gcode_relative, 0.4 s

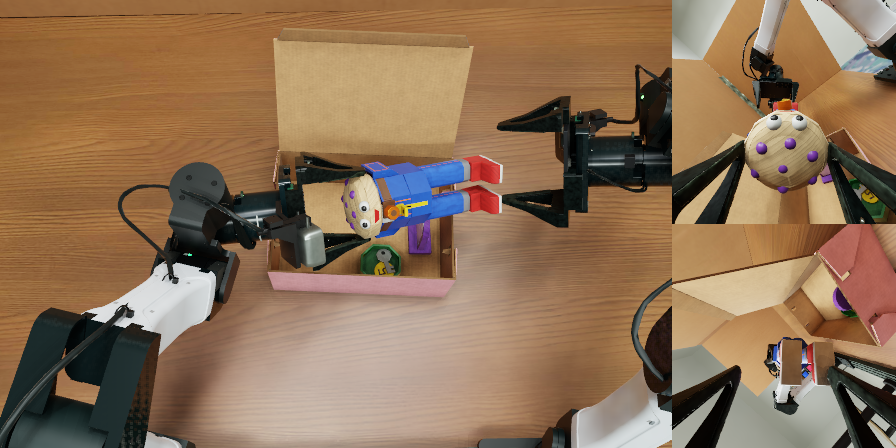R 343 -178 236, 18 91 -37, -68 -15 -72, 88. L 297 6 229, 8 -100 0, -73 -7 -68, 77. Camera 23 42 902, 35 -1 -94, -3 -100 0

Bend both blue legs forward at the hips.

T1 G91 G1 X-0.2 Y0.5 Z0.2 A0.0 B0.0 C0.0 S88.0
T2 G91 G1 X-0.7 Y-0.2 Z0.2 A0.0 B0.2 C-0.5 S36.2
